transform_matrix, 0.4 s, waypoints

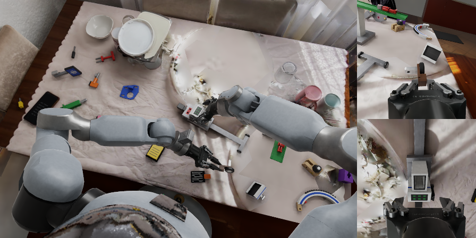R 467 81 99, 3 48 -88, -100 7 0, 81. L 306 -97 50, 6 -86 -50, -95 -21 25, 20. Camera 100 -12 1011, 31 16 -94, 46 -89 0
right matrix: -0.060 -0.998 0.029 0.467 -0.877 0.066 0.477 0.081 -0.478 0.003 -0.879 0.099; gripper: 0.081
left matrix: 0.321 -0.945 0.058 0.306 -0.458 -0.208 -0.864 -0.097 0.829 0.251 -0.499 0.050; gripper: 0.020

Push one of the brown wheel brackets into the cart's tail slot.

right matrix: -0.059 -0.998 0.032 0.468 -0.876 0.067 0.477 0.101 -0.478 0.000 -0.878 0.063; gripper: 0.082
left matrix: 0.320 -0.946 0.058 0.305 -0.458 -0.208 -0.865 -0.097 0.830 0.250 -0.499 0.050; gripper: 0.000
